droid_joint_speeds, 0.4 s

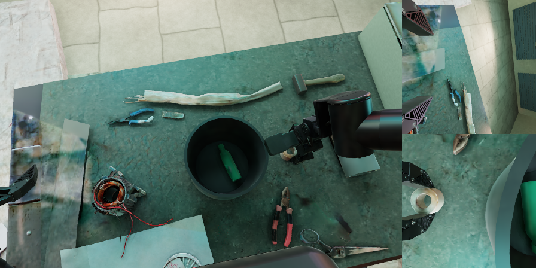R joints 78 -128 -39 -111 -26 34 33, 366 -288 36, 1 -1 -100, 98 21 0, 44. L joints 4 6 48 -130 -32 47 -91, 367 444 231, 75 -30 -59, -36 -93 1, 103. Camera 166 20 870, 33 -3 -94, -10 -100 0

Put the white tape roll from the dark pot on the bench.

[0.10, -0.05, -0.02, 0.09, 0.00, -0.03, -0.05, 0.33, 0.00, 0.00, 0.00, 0.00, 0.00, 0.00, 0.00, 0.00]
